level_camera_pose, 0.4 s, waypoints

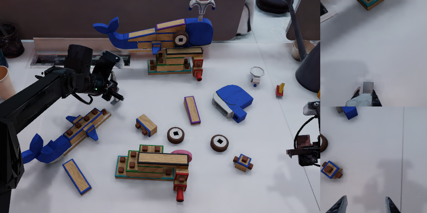R 341 540 333, -6 82 57, 100 0 9, 39. L -134 629 599, 42 71 56, 80 0 -60, 12. Camera 707, 1 77 64, 100 -1 0
R585635333494582557600500509039 L467657400542571556580500440012

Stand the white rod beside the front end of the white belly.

L467659400543571556579500438000
